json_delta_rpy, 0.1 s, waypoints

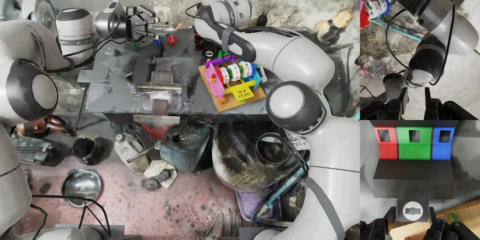R 756 -122 43, -5 0 -100, 3 -100 0, 54. L 657 54 291, -22 -96 19, 67 0 74, 30. Camera 72 -2 922, 39 0 -92, 2 -100 1

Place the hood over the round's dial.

{"right": {"position": {"x": 6.2, "y": -0.9, "z": -8.1}, "rotation": {"roll": -0.4, "pitch": -1.1, "yaw": -0.1}}, "left": {"position": {"x": 0.7, "y": 0.2, "z": -0.1}, "rotation": {"roll": -0.4, "pitch": -0.4, "yaw": 0.2}, "grip": 0.33}}
